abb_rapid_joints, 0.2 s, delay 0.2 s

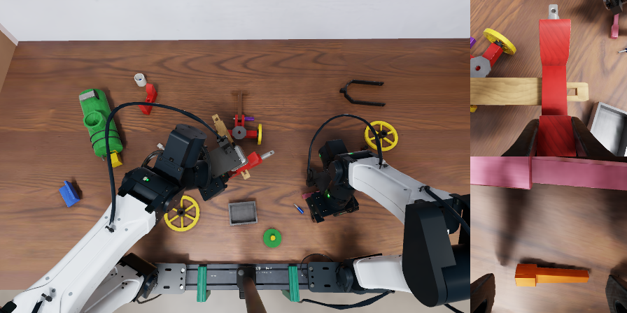R joints 10 93 40 -53 -2 -8, 161 -222 21, -27 -1 -96, 29 -96 -7, 71. L joints -28 70 45 -29 22 26, 243 44 172, 31 -59 -75, -89 -45 -1, 20. Camera 56 27 794, 34 0 -94, 0 -100 0
T_ROB_R: MoveAbsJ [9.9,93.3,40.1,-52.8,-1.7,-8.4], vmax, fine, tool0;
T_ROB_R: g_MoveTo 70.6;
T_ROB_L: MoveAbsJ [-27.7,69.7,45.3,-28.8,22.4,26.4], vmax, fine, tool0;
T_ROB_L: g_MoveTo 20.0;

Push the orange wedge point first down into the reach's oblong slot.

T_ROB_R: MoveAbsJ [10.1,93.2,39.3,-52.4,-1.7,-8.5], vmax, fine, tool0;
T_ROB_R: g_MoveTo 71.0;
T_ROB_L: g_MoveTo 4.5;
